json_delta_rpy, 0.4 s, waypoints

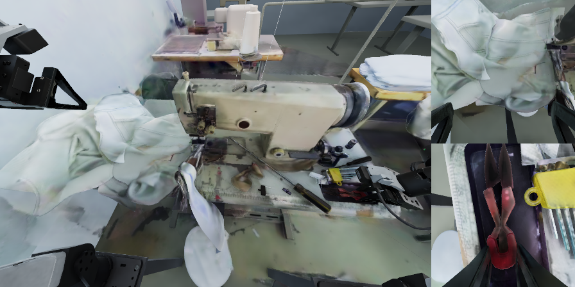R 249 -424 16, 4 38 -92, 99 -14 -2, 28. L 271 354 322, 49 -1 -87, 0 -100 1, 98. Camera 61 5 476, 62 9 -78, 9 -100 -5

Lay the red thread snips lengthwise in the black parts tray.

{"right": {"position": {"x": 3.2, "y": -2.8, "z": -12.0}, "rotation": {"roll": -0.3, "pitch": -0.4, "yaw": -0.1}, "grip": 0.22}, "left": {"position": {"x": 0.0, "y": -0.1, "z": 0.1}}}
